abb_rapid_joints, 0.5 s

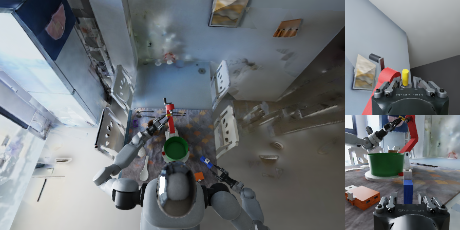R joints 67 -46 -141 85 41 38 -55, 254 -307 42, 66 73 -16, 74 -67 0, 45. L joints 51 -51 9 -82 -54 -42 34, 543 53 313, 48 -71 51, -80 -59 -7, 31. Camera -87 26 1425, 50 -1 -87, 3 -100 2
T_ROB_R: MoveAbsJ [67.3,-46.3,-141.0,84.7,40.9,38.3,-55.3], vmax, fine, tool0;
T_ROB_R: g_MoveTo 45.4;
T_ROB_L: MoveAbsJ [50.8,-51.5,9.4,-82.3,-54.5,-42.0,33.8], vmax, fine, tool0;
T_ROB_L: g_MoveTo 31.0;

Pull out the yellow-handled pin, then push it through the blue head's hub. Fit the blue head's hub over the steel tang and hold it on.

T_ROB_R: MoveAbsJ [74.2,-51.6,-142.1,85.8,34.1,32.6,-54.8], vmax, fine, tool0;
T_ROB_R: g_MoveTo 33.7;
T_ROB_L: MoveAbsJ [53.4,-55.0,3.0,-82.4,-51.3,-38.4,36.2], vmax, fine, tool0;
T_ROB_L: g_MoveTo 0.0;
